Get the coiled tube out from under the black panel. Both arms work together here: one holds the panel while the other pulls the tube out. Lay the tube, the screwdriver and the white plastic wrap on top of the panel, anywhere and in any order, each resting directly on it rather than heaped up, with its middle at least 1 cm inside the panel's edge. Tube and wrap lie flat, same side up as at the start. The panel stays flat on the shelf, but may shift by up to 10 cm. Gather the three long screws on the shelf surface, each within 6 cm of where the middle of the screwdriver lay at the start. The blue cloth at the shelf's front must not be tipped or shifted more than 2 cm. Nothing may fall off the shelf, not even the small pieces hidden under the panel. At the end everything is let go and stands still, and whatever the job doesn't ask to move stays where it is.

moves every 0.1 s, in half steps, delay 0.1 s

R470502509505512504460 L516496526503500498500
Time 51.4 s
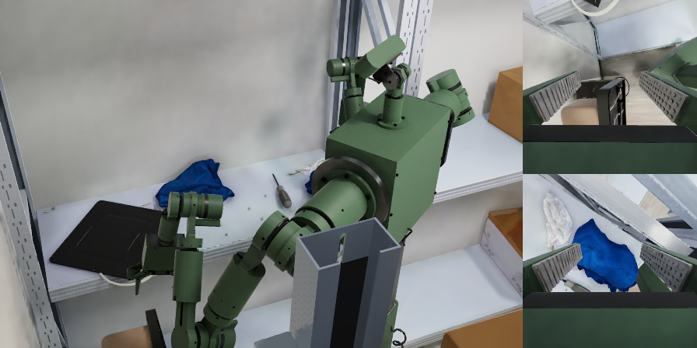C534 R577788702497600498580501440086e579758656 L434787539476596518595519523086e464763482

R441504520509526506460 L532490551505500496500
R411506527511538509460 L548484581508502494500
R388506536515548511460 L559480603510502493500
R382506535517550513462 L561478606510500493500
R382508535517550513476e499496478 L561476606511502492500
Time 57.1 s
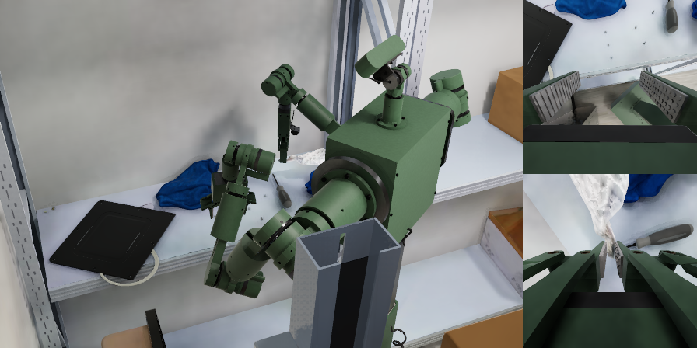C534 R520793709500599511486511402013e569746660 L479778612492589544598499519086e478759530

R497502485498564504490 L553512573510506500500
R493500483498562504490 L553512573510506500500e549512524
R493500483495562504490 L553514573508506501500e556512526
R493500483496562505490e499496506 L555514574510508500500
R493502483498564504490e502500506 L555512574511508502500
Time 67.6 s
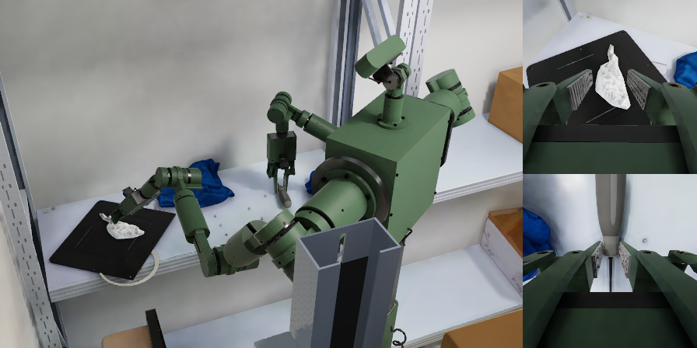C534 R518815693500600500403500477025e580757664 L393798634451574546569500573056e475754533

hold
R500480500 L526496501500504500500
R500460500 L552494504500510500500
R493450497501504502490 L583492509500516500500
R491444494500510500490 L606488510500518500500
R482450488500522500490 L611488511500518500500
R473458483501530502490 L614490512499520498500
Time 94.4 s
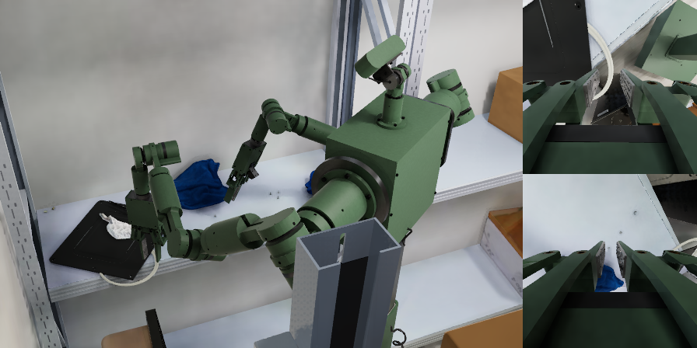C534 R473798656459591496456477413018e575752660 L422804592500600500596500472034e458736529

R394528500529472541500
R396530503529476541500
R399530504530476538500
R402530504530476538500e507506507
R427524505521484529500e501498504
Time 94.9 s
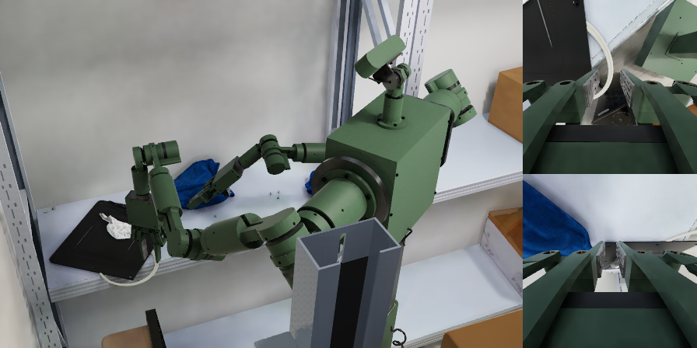C534 R442804656426567504488492401018e580758659 L422804592500600500596500471034e458735530

R455520505514490517500
R476508500506494508500
hold
hold
hold
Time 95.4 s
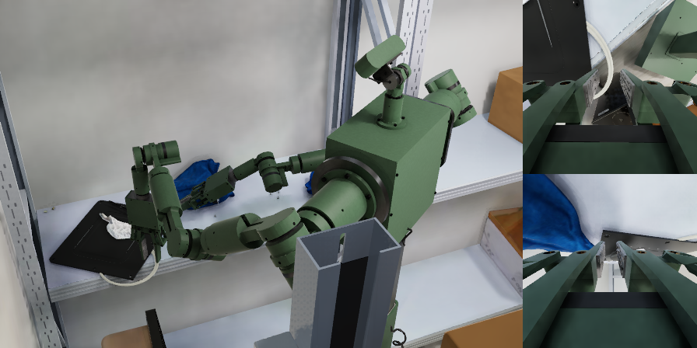C534 R433807656418557504495500400018e580757659 L422804592500600500596500471034e458736530

L502520499
L502542499
L502550499
L502550499
L502538499
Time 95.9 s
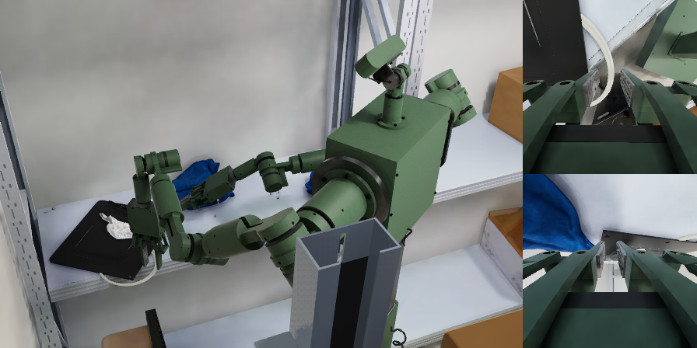C534 R433807656418557504495500400018e580757659 L422812592500600500596500471034e459738529

L503526498
L502512499
hold
hold
hold
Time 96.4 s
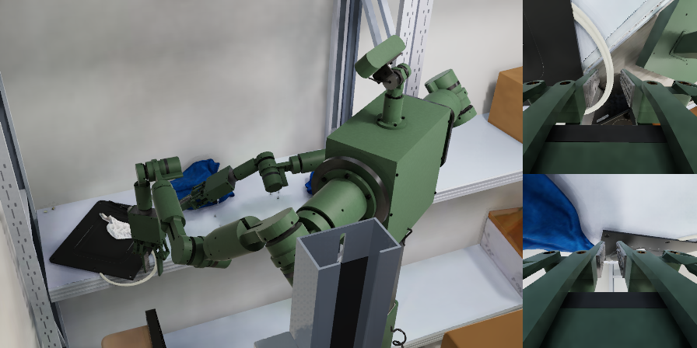C534 R433807656418557504495500400018e580757659 L422817592500600500596500471034e460740529

L500500500500500500465
L500500500500500500465
L500500500500500500477
L500500500500500500489
L500500500500500500490
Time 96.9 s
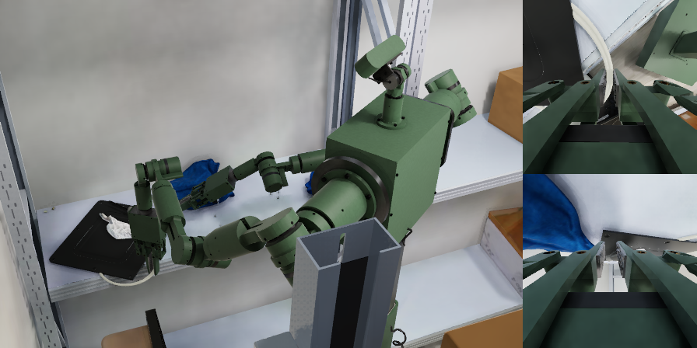C534 R433807656418557504495500400018e580757659 L422817592500600500596500471010e460741528

L500500500500500500490
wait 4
L514498499
L527496500
L532500499
L533502498
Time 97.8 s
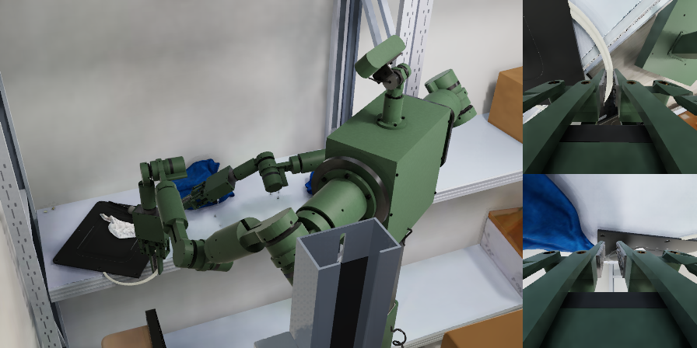C534 R433807656418557504495500400018e580757659 L426816592500600500596500471009e461743528

L529502499
L524502500
L513502501
hold
hold
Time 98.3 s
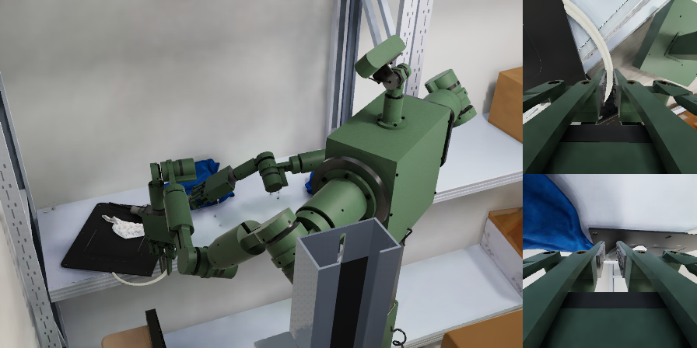C534 R433807656418557504495500400018e579757659 L432817592500600500596499471009e463747527

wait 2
R486510501
R471520501
R467522499
R467522499
R482514498
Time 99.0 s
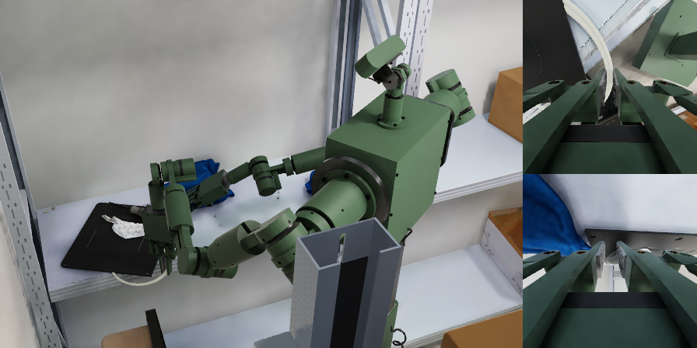C534 R427811657418557504495499400018e574751655 L432817592500600500596499471009e463747527

R496508498
R502510499
R502510499
R500508500
hold
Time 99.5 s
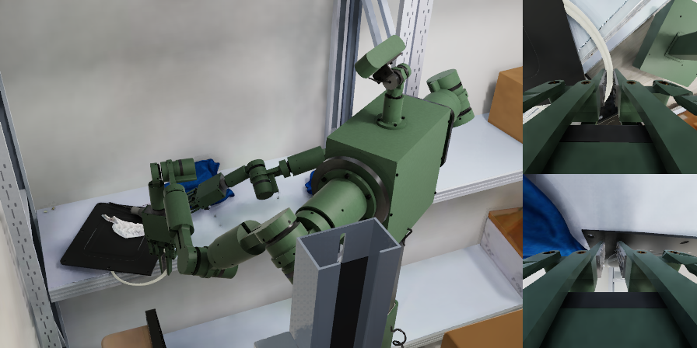C534 R425814656418557504496500400018e571747651 L432817592500600500596500471009e463747527

hold
hold
hold
hold
hold
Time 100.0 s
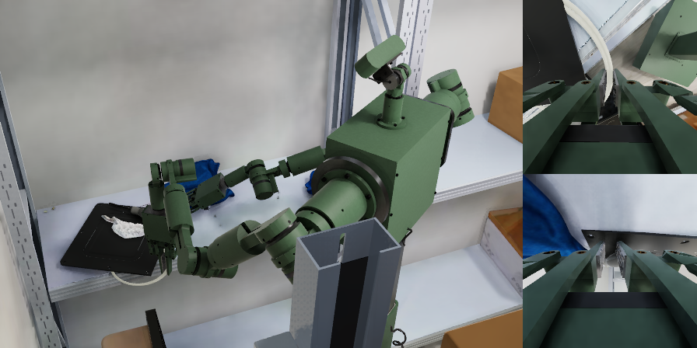C534 R425814656418557504496500400018e571746650 L432817592500600500596500471009e463747526

R502504499
R502504499 L496500474
L493500449
R501504502 L492504434
R501504502 L491504430
L490504431
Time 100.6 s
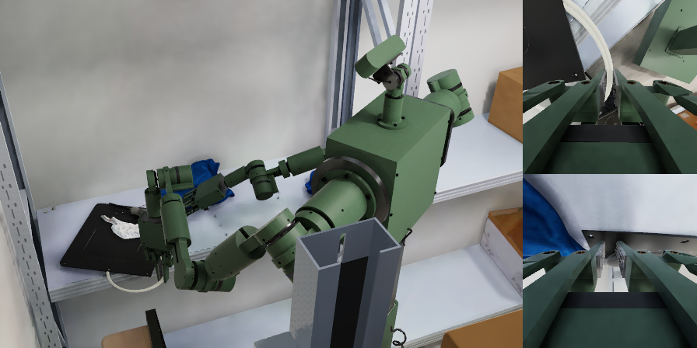C534 R425814656418557503496499400018e570746650 L430816581500600500596500470009e461752517

L490504431
L491504430
L491506430
L490504428
L490502428
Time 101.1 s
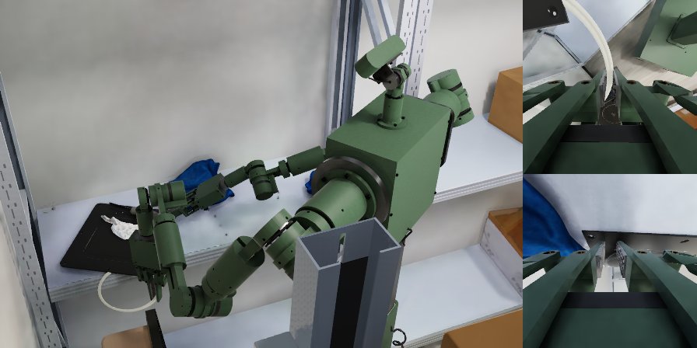C534 R425814656418557503496500400018e570746650 L428817563500600500596500471010e461757502

L490504438
L493504446
L496502471
L500502493
hold
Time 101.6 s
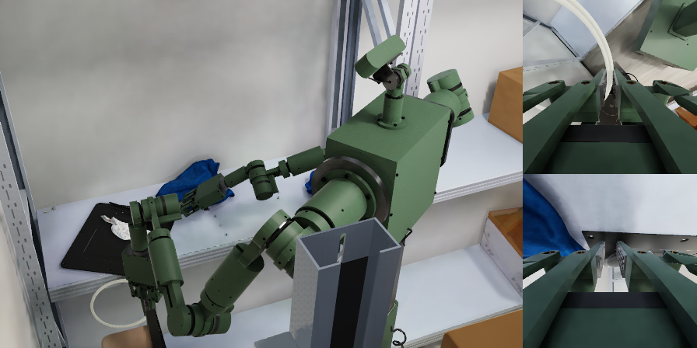C534 R425814656418557503496500400018e571746650 L426817550500600500596500471009e461759492

hold
R504482502 L500472503
R505464504 L499444506
R504454502 L489450547
R505450504 L481466587
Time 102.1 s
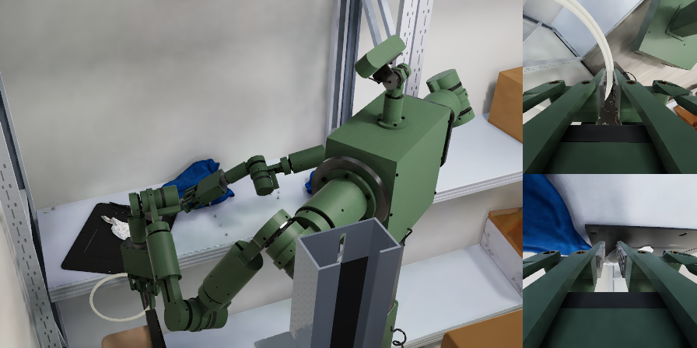C534 R426809657418557504495500400018e573749654 L426810552501600499596499471009e459756496

R504456502 L478480607
R501462502 L477492615
R501480502 L477496612
R500494500 L479496608
L487514571
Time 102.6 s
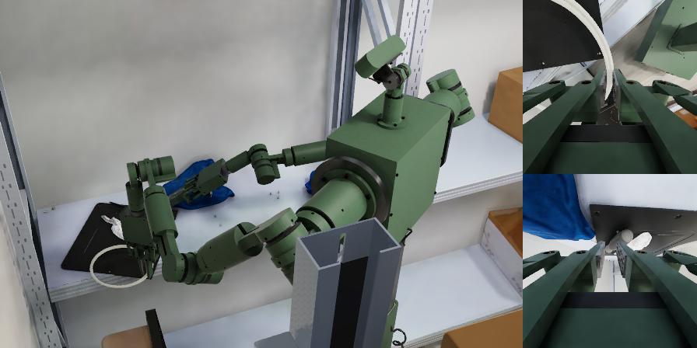C534 R427801658418557504495500400018e574751659 L420808581501600500596499471009e456743519

L493530535
L498532511
L501522502
Re499496508 L502514499
Re499496508 L502504499
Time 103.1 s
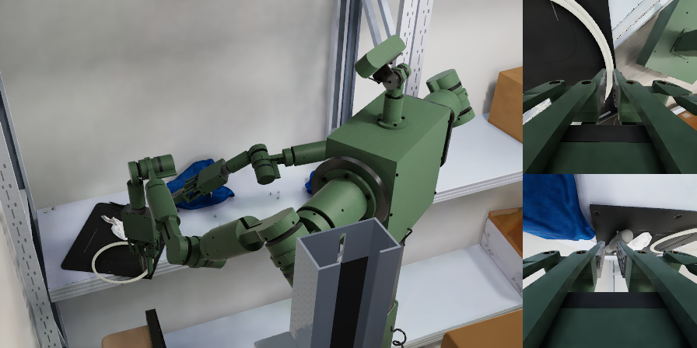C534 R427801657418557504495500400018e574751659 L418814589500600500596500471009e457739527

hold
hold
hold
L499500498500500500521
L499500498500500500521
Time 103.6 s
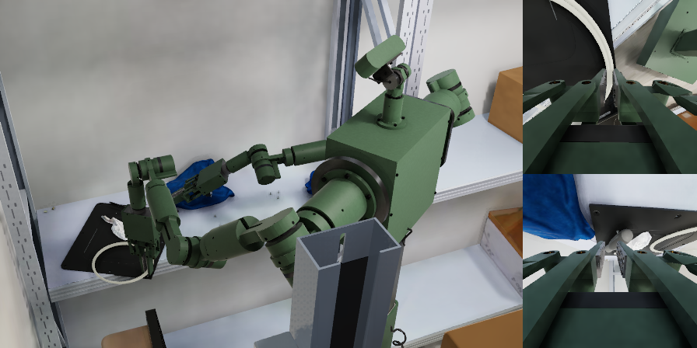C534 R427801657418557504495500400018e574751660 L419814589500600500596500471009e457739527

L500500500500500500519
L500500500500500500506
hold
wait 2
L505472496
L511446495
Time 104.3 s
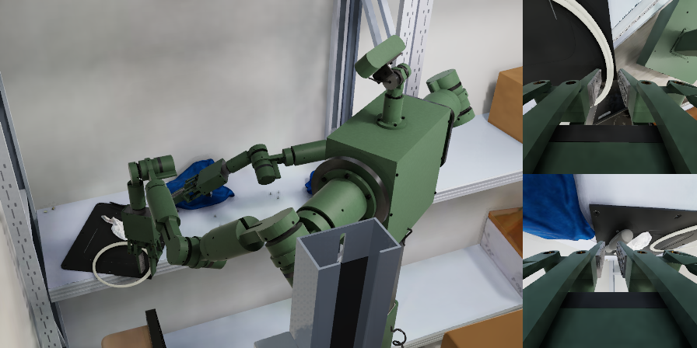C534 R427801657418557504495500400018e574750660 L419813589500600500596499471028e457739526

L536434479
L562428463
L551448468
L535464480
L517484490
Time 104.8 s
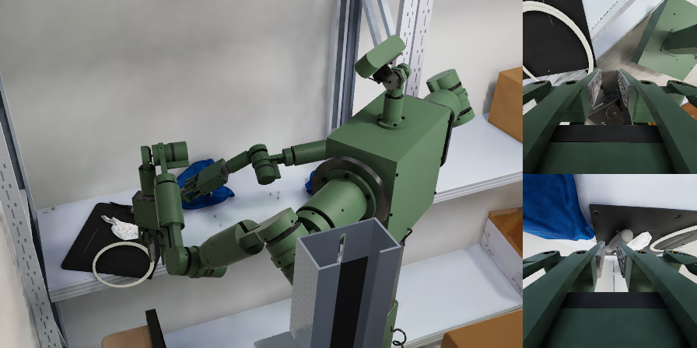C534 R427801657418557504495500400018e574750660 L430796582500600500596500471028e457743522

hold
hold
hold
hold
hold
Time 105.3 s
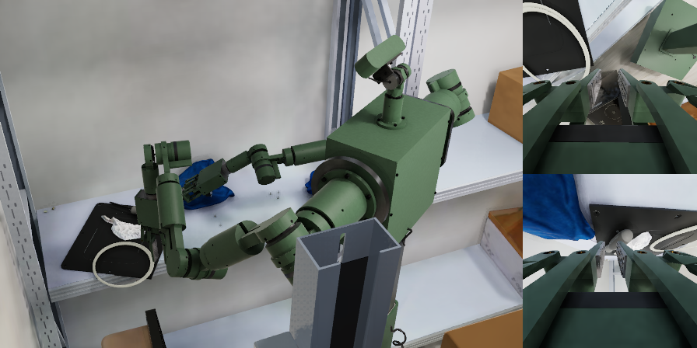C534 R427801657418557504495500400018e574750660 L431795581500600500596500471028e458744522

hold
hold
hold
hold
hold
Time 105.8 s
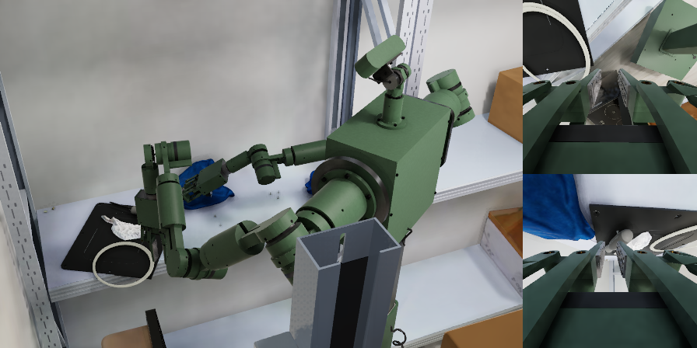C534 R427801657418557504495500400018e574750660 L431795581500600500596500471028e458744522

hold
hold
hold
hold
hold
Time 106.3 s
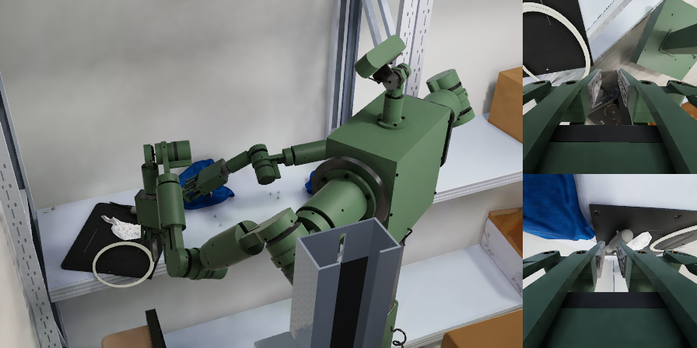C534 R427801657418557504495500400018e574750660 L431795581500600500596500471028e458744522

done
